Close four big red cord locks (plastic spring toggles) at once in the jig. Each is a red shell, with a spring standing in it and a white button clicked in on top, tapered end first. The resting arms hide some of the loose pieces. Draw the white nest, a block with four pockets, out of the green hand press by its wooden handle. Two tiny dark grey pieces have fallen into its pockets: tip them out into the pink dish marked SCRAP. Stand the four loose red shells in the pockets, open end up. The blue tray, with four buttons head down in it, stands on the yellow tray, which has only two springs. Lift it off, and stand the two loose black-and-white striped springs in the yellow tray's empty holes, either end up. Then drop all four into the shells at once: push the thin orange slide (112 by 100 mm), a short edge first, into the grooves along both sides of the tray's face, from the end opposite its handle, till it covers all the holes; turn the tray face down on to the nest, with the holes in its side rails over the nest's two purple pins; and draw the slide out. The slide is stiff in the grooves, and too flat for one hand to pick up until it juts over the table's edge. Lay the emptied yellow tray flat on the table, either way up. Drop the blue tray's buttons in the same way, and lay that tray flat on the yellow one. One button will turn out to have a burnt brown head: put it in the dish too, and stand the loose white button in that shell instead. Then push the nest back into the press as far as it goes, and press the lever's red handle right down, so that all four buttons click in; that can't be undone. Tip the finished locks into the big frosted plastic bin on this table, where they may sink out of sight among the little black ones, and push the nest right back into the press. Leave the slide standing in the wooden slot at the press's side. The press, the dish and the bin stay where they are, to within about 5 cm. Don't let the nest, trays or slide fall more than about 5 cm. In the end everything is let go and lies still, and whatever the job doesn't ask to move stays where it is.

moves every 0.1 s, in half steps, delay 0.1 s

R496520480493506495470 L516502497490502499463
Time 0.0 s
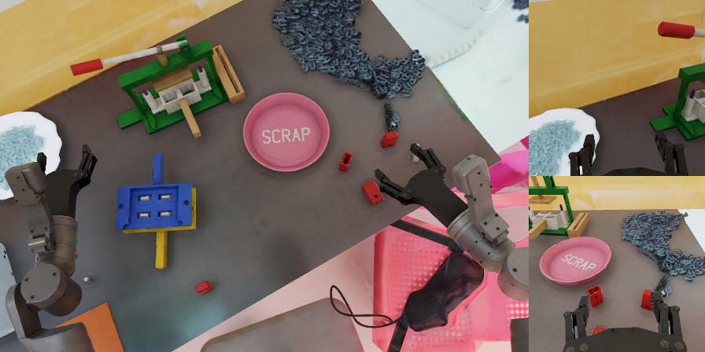C571 R547688321445527579582500557073e582666186 L400685327482523596598501518073e437685190

R492540461484512492470 L532504492478502497463
R489552445480512491479 L547494493475504498474
R491550442480512491494e500458451 L551490492475504498493
R493544447482512492500e510458459 L545490492479504499500
R488542456482510490500 L554488491475504498500e489494537
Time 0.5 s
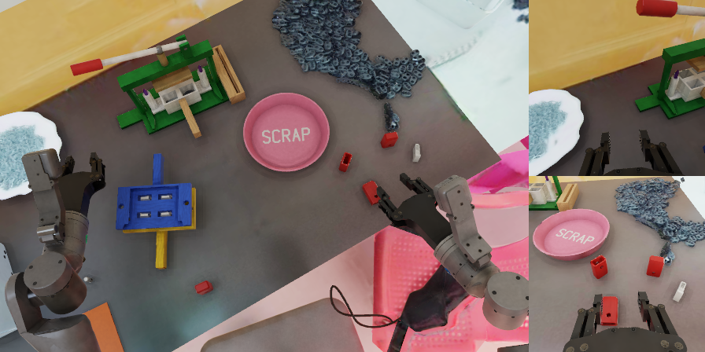C571 R546699310457543580588501547042e580661179 L410687324485545588599502515036e435684194

R488544466484510490500 L563492488468506495500e492492552
R489524482491506495500 L569492484465508496500
R494508492e529486502 L543486498482504498500
Re538484507 L542502483470504502500e361442541
R498502495 L557510477457506502500e379432568
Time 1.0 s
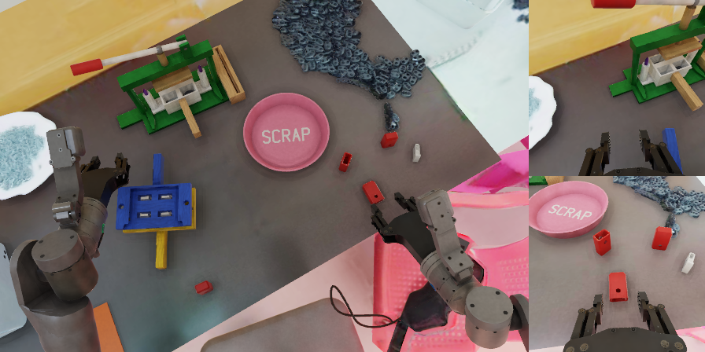C571 R545705306463550578590500543042e581657175 L423685323491561579599499512036e425680203

L564512474451506502500e394422586
L549512475456506504500e414428576
L543516475454506503500e407408580
Re520492505 L533516478456506504500e388376580
Re523492506 L520514484465504505500e397370572
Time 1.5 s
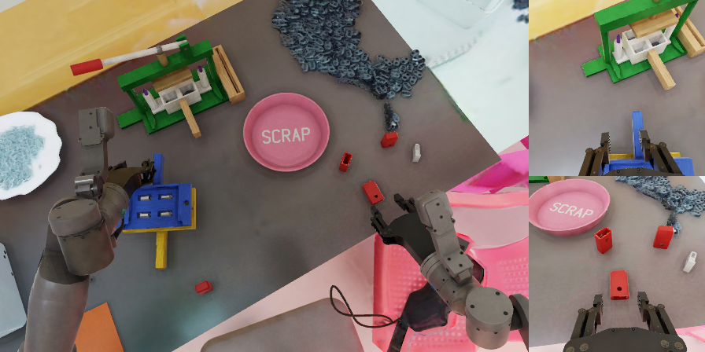C571 R544705306463550578590500543042e584656176 L435688320497578563600497508036e410669214

L496506492478500509500e435404547
L493504502487500508500
L508506503487502500500
L508508503485502499500e488456528
L506508502487502500500e490456528
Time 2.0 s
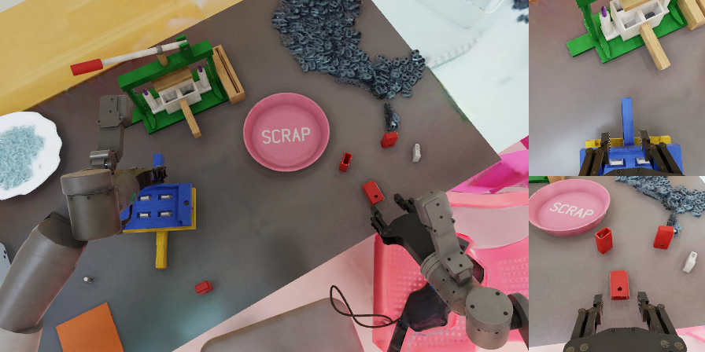C571 R544705306463550578590500543042e586655177 L439691318498589545600499506036e398650225

L503506503489502501500
L501506503491500501500
Re511496504 L503506503494500500500e494466517
Re511496504 Le490472509
L493498502
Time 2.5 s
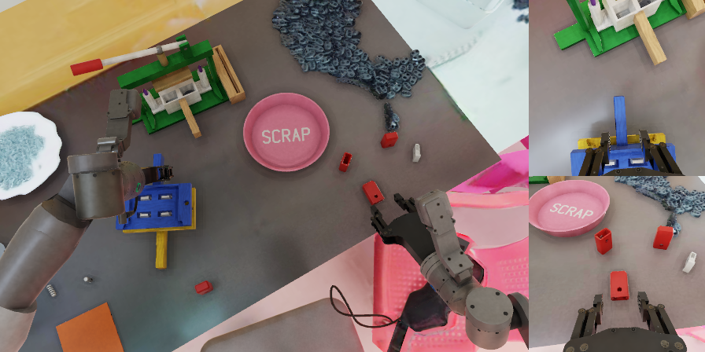C571 R544705306463550578590500543042e587655177 L440692318499592539600499505036e396643230

hold
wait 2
R497510509 L499516504
R492520516 L499530508499502502500
R495516515 L501528503e494484504
R495514513 L502524501e490474505
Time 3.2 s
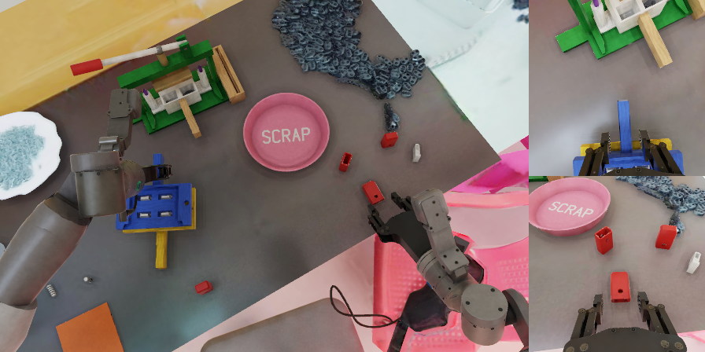C571 R543707307463550578590500543042e588656179 L440696319499592539600500504036e396642230

R495514513 L494518506
R495514513 L496520505
R497512509 L501516504
R499512508 L503516503e496482505
R499512510 L501516503e494478506
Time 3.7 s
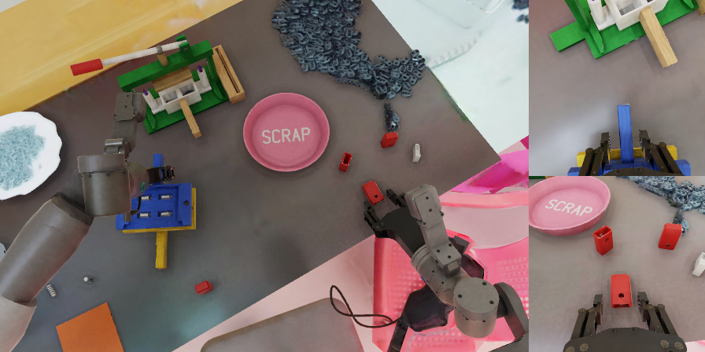C571 R542710309463550578590500543042e587659181 L440700320499592539600500504036e396639231

R497510509 L494514504
R497510509 L497514503
R498506506500502500460 L499508502500500500464
R501502504500502500460 L503504499500500500464
R501500503500500500470 L500502500500500500476
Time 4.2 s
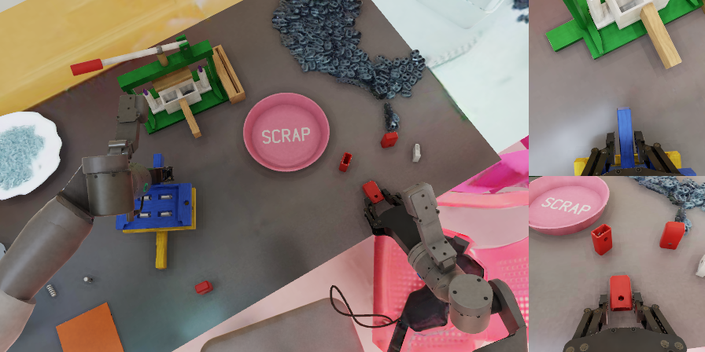C571 R542712311463550578591500542025e587660183 L439702321498592539600500504015e395637232

R501500503500500500475 L501502498500500500486
R501500503500500500475 L503502499500500500485
R499500502500500500475 L503502499500500500485
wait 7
R502492501 L498480499
R502482501 L496456499
R500476500 L465454503502494501490
R501480498 L437466504503486499490
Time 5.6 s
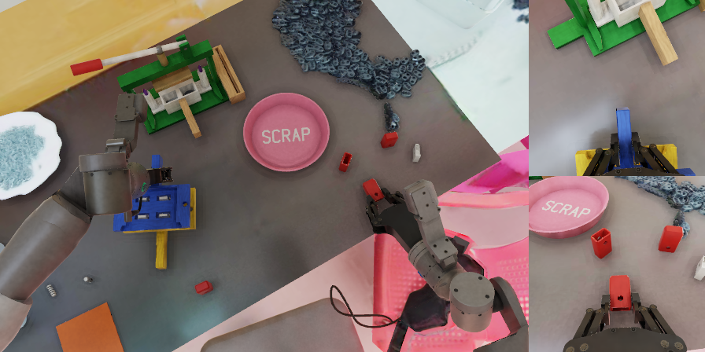C571 R542709311463550578591500542025e587661183 L438698320498592538600500505015e394635230

R501480498 L423478497500484500490e469470474
R501488498 L424484495502484501490e471470473
R500494500 L420490493502484501490
L423496490502484501490
L425502491502484501490
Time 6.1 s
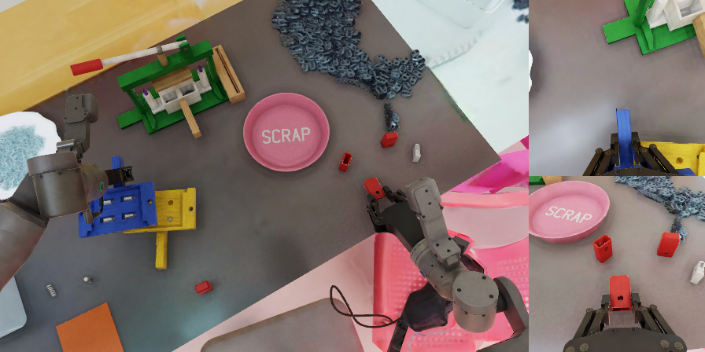C571 R542707311463550578591500542025e587660182 L419696317493592537598500519015e388631224

L425510489503484499490
L427514485501484498490
L427518483500484500490
L431522485502486501490
L439522485502488501490
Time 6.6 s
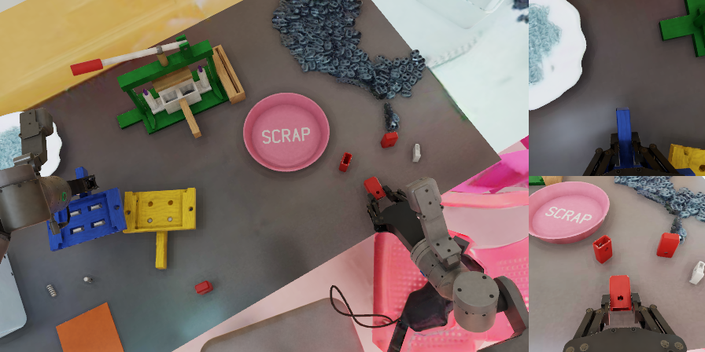C571 R542707311463550578591500542025e587660182 L402701314488592537595500530015e384631217

L457514489500490500490
L472516495500494500490
L480520497
L479522495502496501490
L482518496
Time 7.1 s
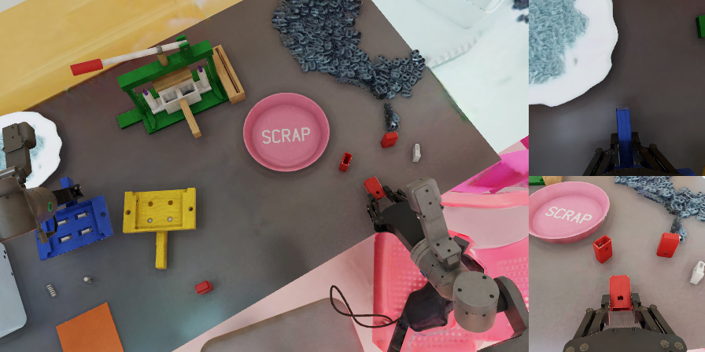C571 R542707311463550578591500542025e587660182 L396706311487592536594500534015e383632213

L486514497500496500490
L489508501
L493508502
L497510503
L497512503
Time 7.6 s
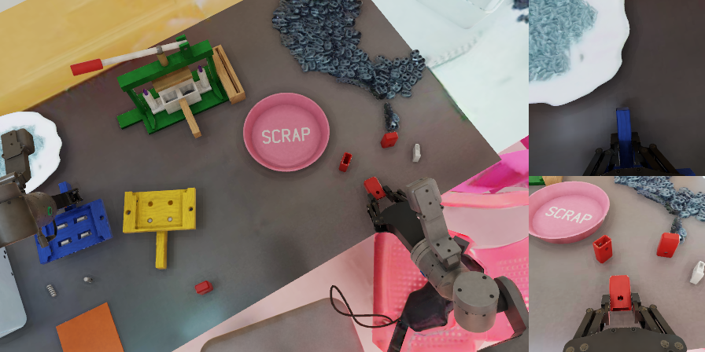C571 R542707311463550578591500542025e587660182 L394710311486592536593500536015e383633213

L497510503
L497504503502498501522
L497498503502498501522
L497496503500500500519
L497496501500500500505
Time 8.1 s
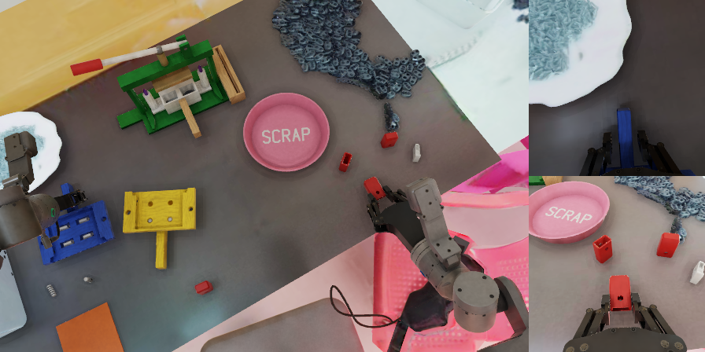C571 R542707311463550578591500542025e587660182 L394712311486592536593500536035e383634212

L497496503
L499496504
L499496504
L497496503
L497496503
L497496503
L497496503
L497496503
L497496503
L499496502
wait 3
L501474496
L503450492
L521450520511502510500
L537466545519504519500
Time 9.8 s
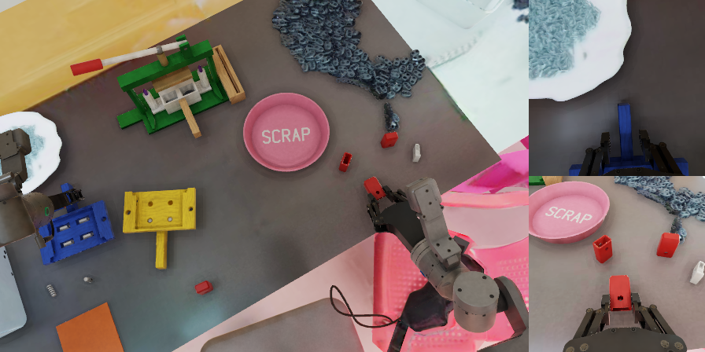C571 R542707311463550578591500542025e587660182 L393704312482591539593502538036e383633213

L546484539514506515500
L547492535512504513500
L551492543515504512500
L565496546515506512500
L543500530510502508500
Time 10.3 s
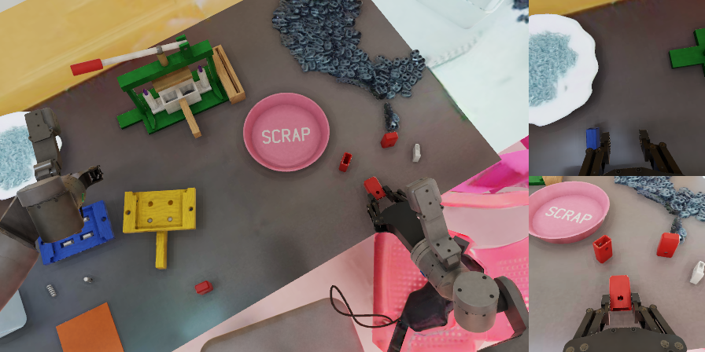C571 R542707311463550578591500542025e587660182 L405700323472581552593509536036e387635220

L548502527511502506500
L551498535514502507500
L567502540514502507500
L546504526509502505500
L546504526509502503500
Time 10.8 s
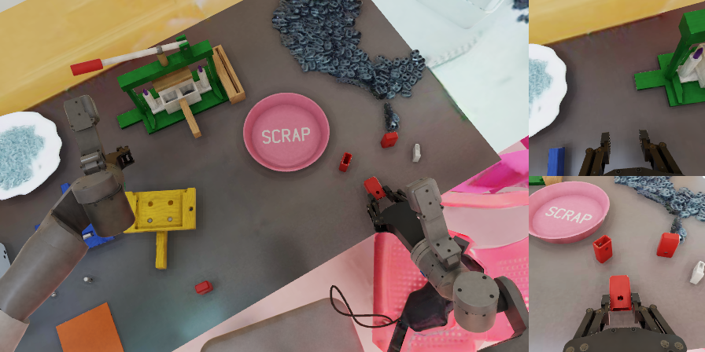C571 R542707311463550578591500542025e587660182 L417699331469573561593510536036e393639227

L551500535515500505500
L568504536517500506500
L547508523509500503500
L547508523510500501500
L553502531516498503500
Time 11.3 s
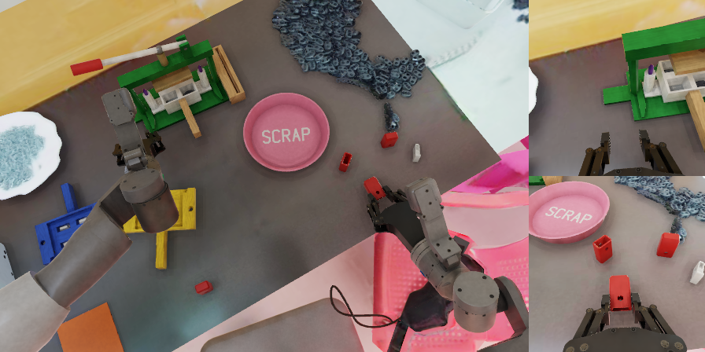C571 R542707311463550578591500542025e587660182 L429698340465563570592509538036e402644235

L569506532518500504500
L547508523512500502500
L540510518510498501500
L538506519513498500500
L545510518513500500500
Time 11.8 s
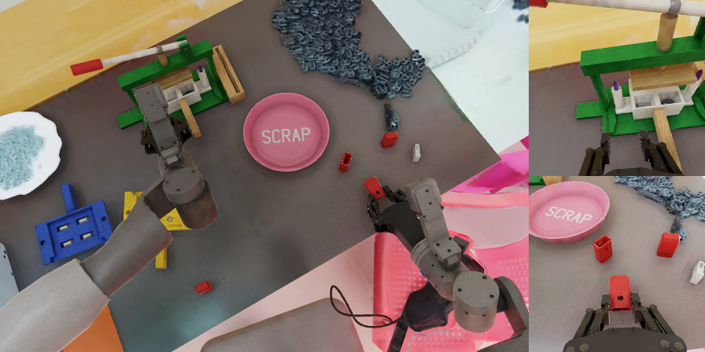C571 R542707311463550578591500542025e587660182 L442698347464552577592505540036e411647240

L533510514510498501500
L528510510506498500500
L521506507506500500500
L515504505
L511506504502500501500
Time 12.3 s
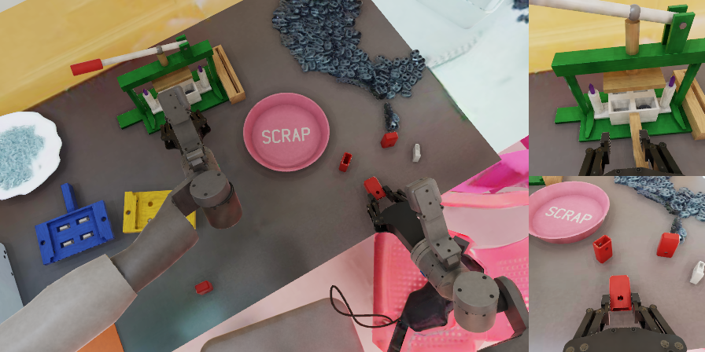C571 R542707311463550578591500542025e587660182 L448698350463546581591502541036e417650243

L511506504504498499500e516518497
L513506505506498500500e518520496
L516510503505498498500
L513506505
L508504501
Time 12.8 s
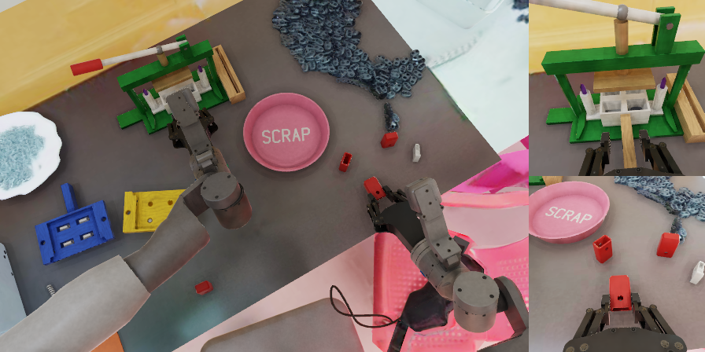C571 R542707311463550578591500542025e587660182 L451699351462543582591500542036e420653243

L503502499
hold
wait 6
L497512509
L494522517502502501500
L494520513
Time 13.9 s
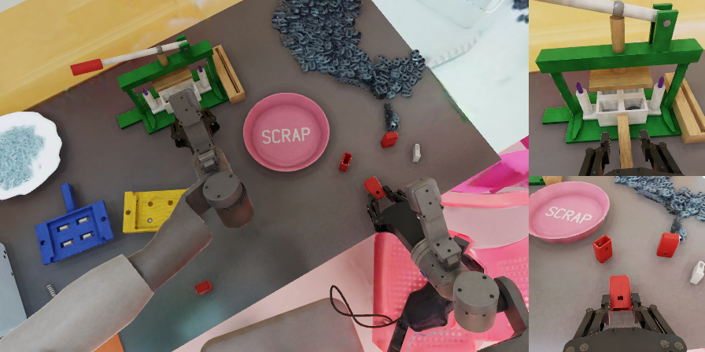C571 R542707311463550578591500542025e587660182 L451701353463542583591500541036e422653243

L492518510
L495516513
L494516511
L497516509
L497514508
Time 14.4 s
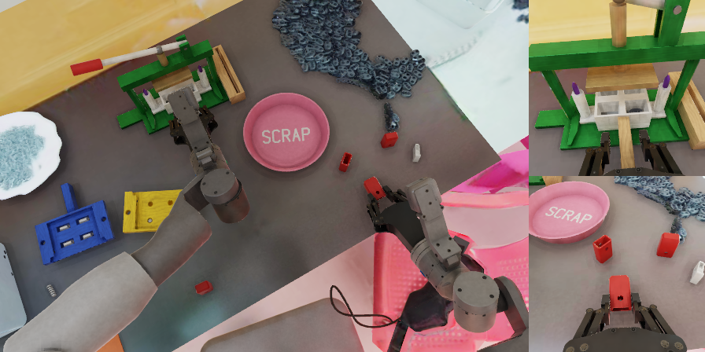C571 R542707311463550578591500542025e587660182 L450704356463542583591500541036e424654243

L497512508
L497512509
L497510508
L497508503499500502464
L499504502499500502464
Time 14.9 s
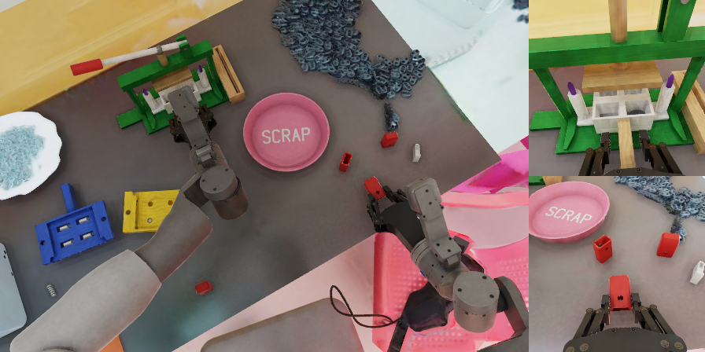C571 R542707311463550578591500542025e587660182 L449706358463542583591500541024e425654244

L500502500500500500476
L500502500500500500486
L500502500498500499486
L500502500498500499486
hold
hold
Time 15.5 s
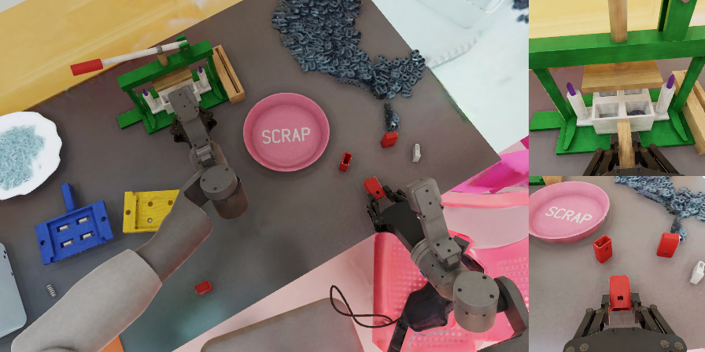C571 R542707311463550578591500542025e587660182 L449707358462542583591500541015e425654244

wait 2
L514494473
L525484447
L521486457
L523482459503504503490
L527476448504506506490
L532478450503508503490e481520474
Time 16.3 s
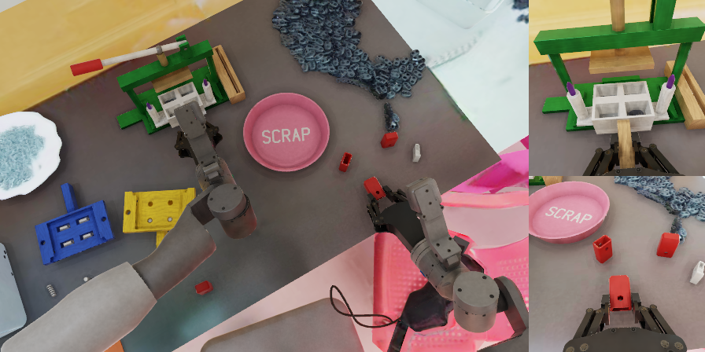C571 R542707311463550578591500542025e587660182 L453704347462542583591502541015e421655241

L527482471506518513490e479516474
L523486483508526520490
L523486489509530524490
L524482491509532524490
L524478498510532527490
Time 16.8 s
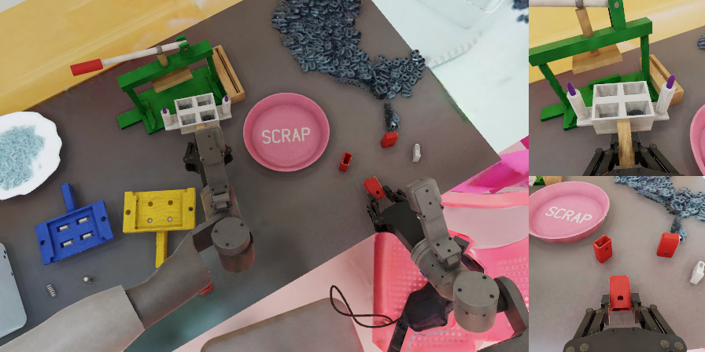C571 R542707311463550578591500542025e587660182 L460700341474533591596514522015e415656236

L525478500510532527490e475494487
L528478504510532525490e479494488
L527482503509530522490
L528480505510530525490
L528476510510532527490
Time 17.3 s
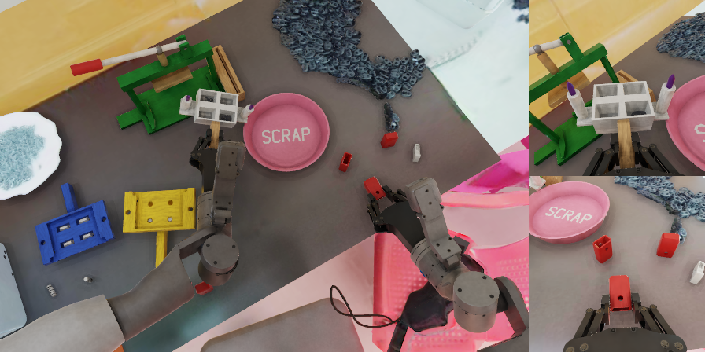C571 R542707311463550578591500542025e587660182 L468696341497521598592538494015e408652235

L530478510510532527490
L528474512512530525490
L528476512510530525490
L527478514510530525490
L527476514512530527490e489472507
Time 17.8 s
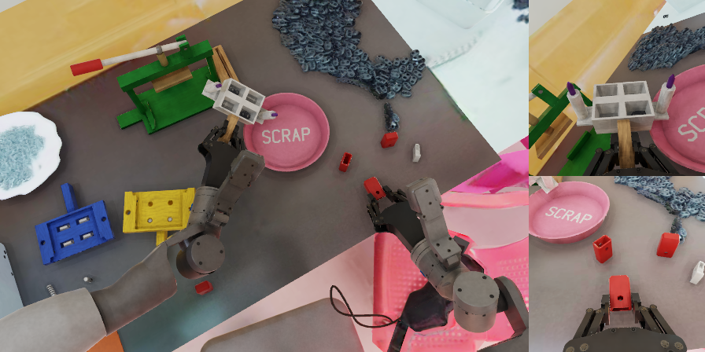C571 R542707311463550578591500542025e587660182 L475693343519517597579556475015e405645237

L527476514512532527490e491472507
L525478513510530525490
L523476514510530525490
L526476511510530525490
L526474509510530525490
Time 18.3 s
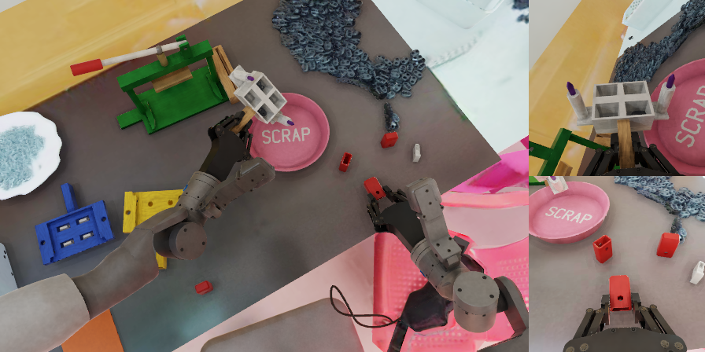C571 R542707311463550578591500542025e587660182 L483689345543517588552576460015e403636240

L516480508515522529490
L503484510520514533490
L499490508522510535490
L497488508522508535490
L500486506522508533490e504486508
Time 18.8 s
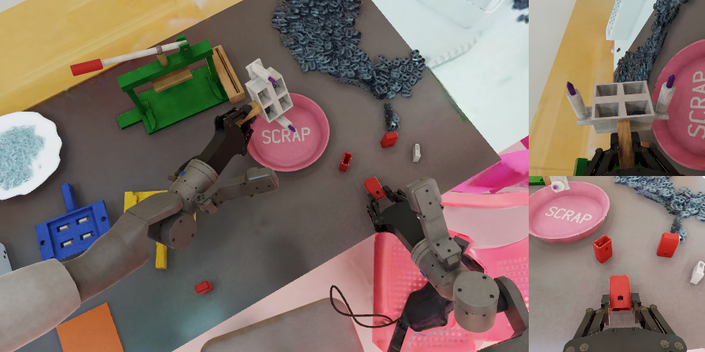C571 R542707311463550578591500542025e587660182 L484687346550519585522592467015e404630244

L501488504522508533490e504488506
L501490504522508533490
L502488505522508535490
L504484506522508535490
L506482502522510535490
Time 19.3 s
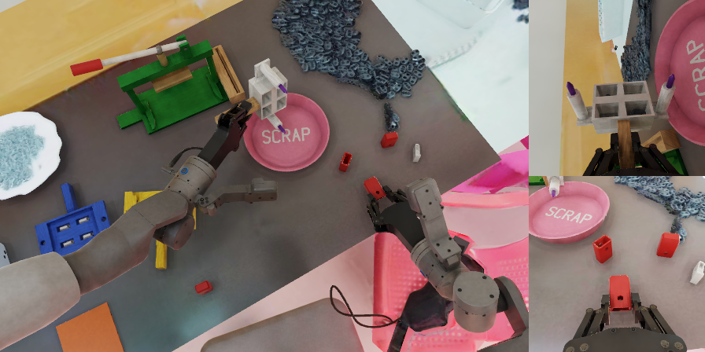C571 R542707311463550578591500542025e587660182 L484686347549518585493598483015e406626246

L508482501522510535490
L508482501522510535490
L511486499522510533490e506488506
L509492499522508533490e505496504
L509498499520508533490
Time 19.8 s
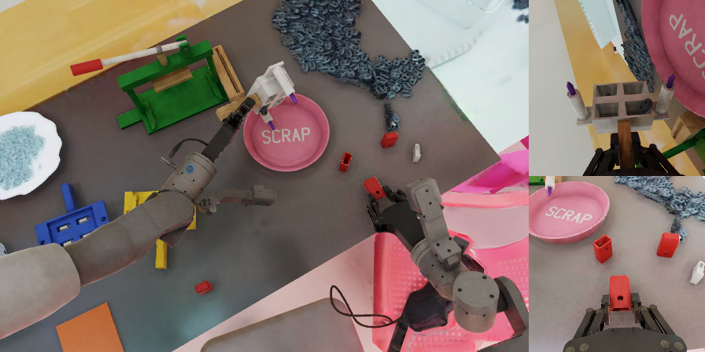C571 R542707311463550578591500542025e587660182 L485683348550518585462592503015e409620249

L512500496520508534490
L511496498522508535490
L514496496522510535490e509494505
L514498496522510535490e505500504
L509498499520506533490
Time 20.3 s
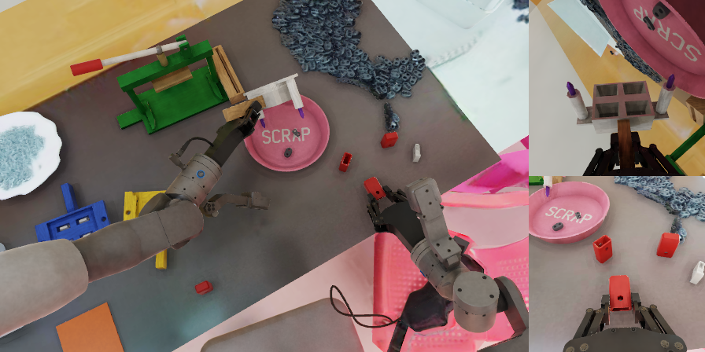C571 R542707311463550578591500542025e587660182 L487684347550518585436573522015e412617251

L510500497515506524490
L510498497510506514490e496506499
L507498498506504508490e488516492
L502498501504500506490
L504496501504502506490
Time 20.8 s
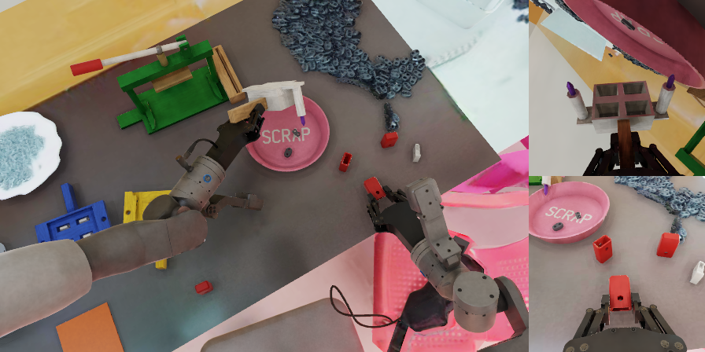C571 R542707311463550578591500542025e587660182 L488685347550518585426559531015e413618251

L507498498504504506490
L504496499504502506490e490514492
L504496499506502506490e486518491
L502498501505502504490
L504498499504502506490
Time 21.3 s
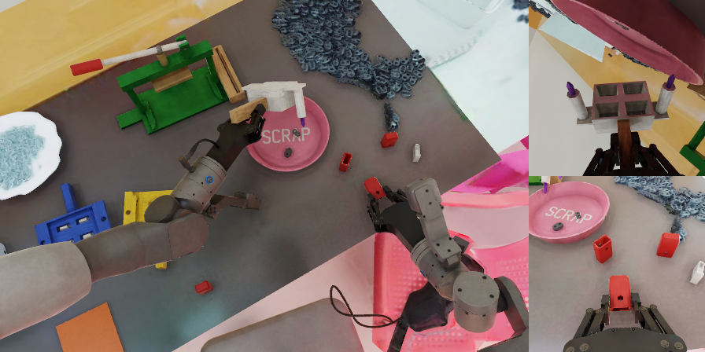C571 R542707311463550578591500542025e587660182 L488685346550518585423554534015e411620251

L502496501
L504494499e495506496
L507494498e493508495
L504498499
L505498498
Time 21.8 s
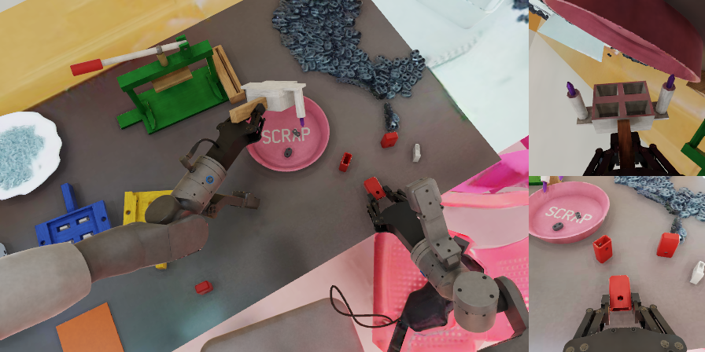C571 R542707311463550578591500542025e587660182 L488685347549518585422552535015e411621250

L505496498
L504496499
L504496499
L504496499
L504496499
L504496499
L503496499
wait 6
R495496496497492497490 L499496491489498494490
R491492495494484494490 L496494480479496488490
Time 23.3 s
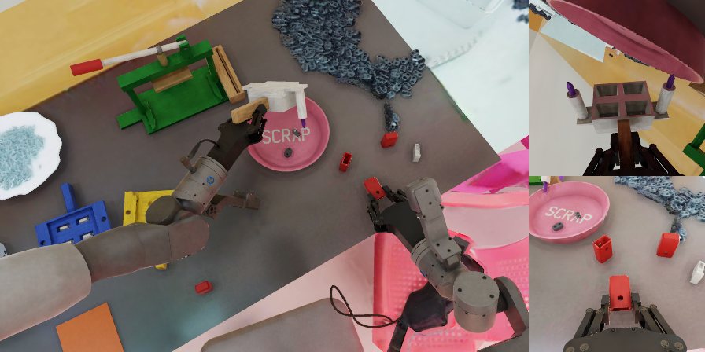C571 R542707311463551578590500543025e588660183 L489685346550518585422553534015e410620250

R489482494491476490490 L495488471472496484490
R486478493489470490490 L495486465469496481490
R484474497489468488490 L494484462467494480490e456486468
R486474497490468486490 L494486462467494480490e459490467
R484472497489468488490 L497486461467494480490
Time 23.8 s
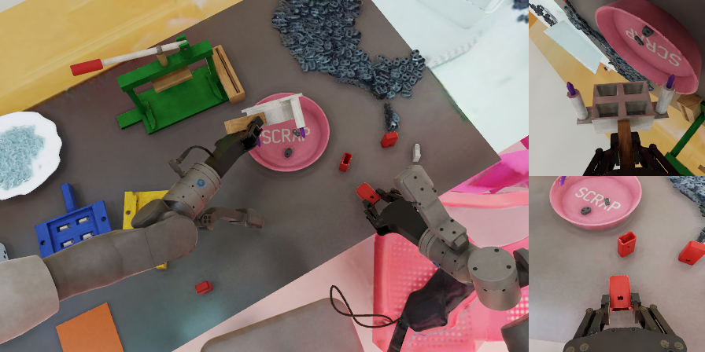C571 R538703308450563559575499566026e601656195 L487683337550535579432573511015e401615243

R484474497488468487490 L495488460467494480490
R484474497488466487490 L495490458467494480490
R486474497490466486490 L495492458466494482490
R488478498490468486490 L495494458466494482490
R486478497488468487490 L495494460467494480490
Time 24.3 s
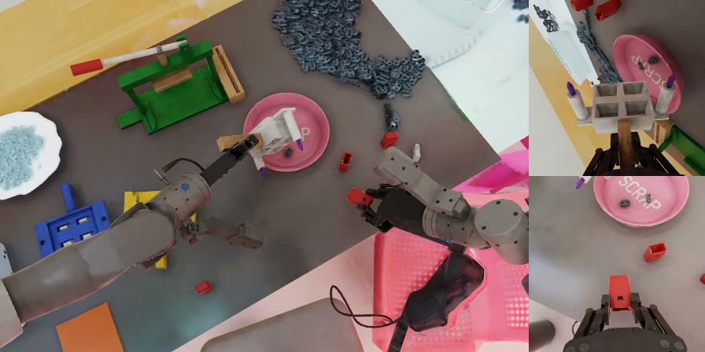C571 R534698305444574536555501584026e613651213 L486682327553549570444582485015e394613237

R486478497488468487490 L494496458467494480490
R488476498489468488490 L495498458467494480490
R487478495488468487490 L495500458467494480490
R486478497488468485490 L495502460467494480490
R489480501491472489490 L495506460466496482490e482516473
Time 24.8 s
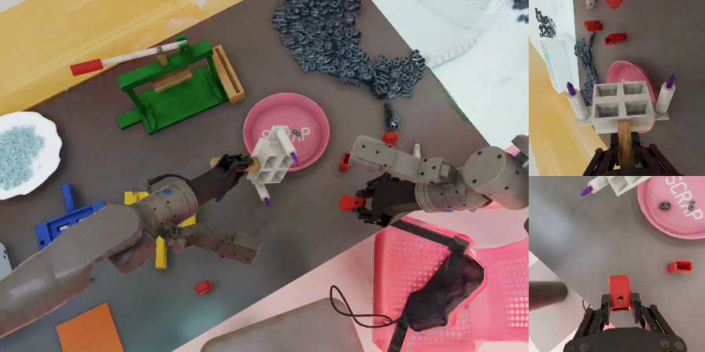C571 R529693302446584507526509596026e620638238 L484682315560559554462580454015e388613230

R492482504493478489490e497446569 L495508458466496482490e483518475
R494486504496486494490e495466545 L495512460465494479490
R497488508499492496490 L492514461465492479490
R499496504509482499490 L492516463466492482490
R499498504516470501490 L493518464466494482490
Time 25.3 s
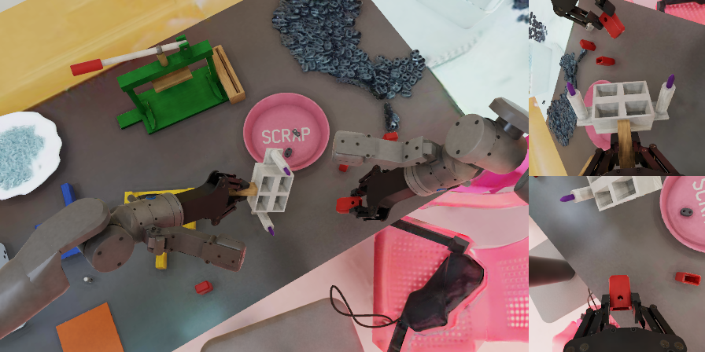C571 R528690301450587497510509599025e620629250 L483684305568563538478567429015e385616224

R501500503527452501490 L495520466465494479490
R501500503537438502490 L492522468465494479490
R502498501544426502490 L493526470466494482490
R504500499546420501490 L493528470466492482490
R502500501546418501490 L495530473464492481490
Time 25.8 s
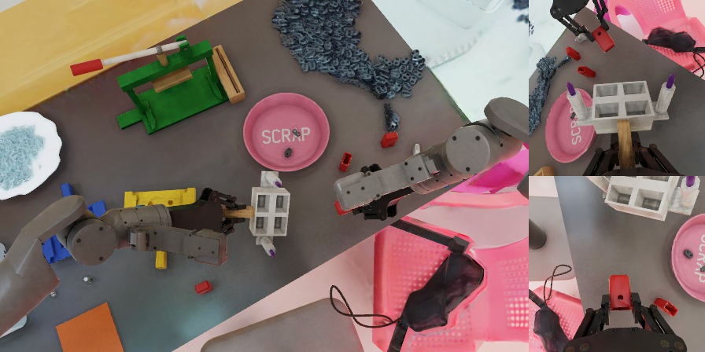C571 R528690301450586497453476585025e621625251 L482689296577560523492545411015e384620222

R501500503548418502490 L495532473464494481490
R499498504547418504490e499498504 L496534475464494481490e504538499
R499498502547418504490 L498538476464494481490e506542500
R501498503547418504490 L498540480465494479490
R502498501547418504490 L498540482465494479490
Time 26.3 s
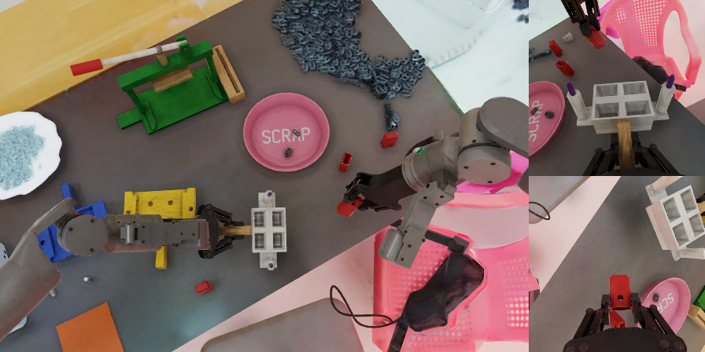C571 R528691301450587497414451512025e620625252 L481697290586551510502515401015e385627222

R499498502539430503490 L498540489473494486490
R498500499529448502490e492532497 L500538494486496493490
R495498502522462503490 L502530494491498495490
R496498499518468502490 L503526492491500495490
R498498499512480502490 L502518494493500495490
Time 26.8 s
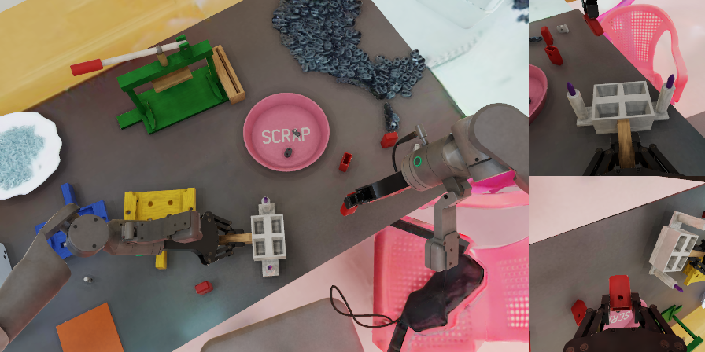C571 R528690302451587497420453461025e619630251 L481704289589546506506502400015e388632224

R496498499514474503490e498506499 L501516496
R498500499518464502490e504482506 L501516496
R499498497521460501490 L501516496
R501498498523462502490 L501518496
R497498497515474501490 L501514496
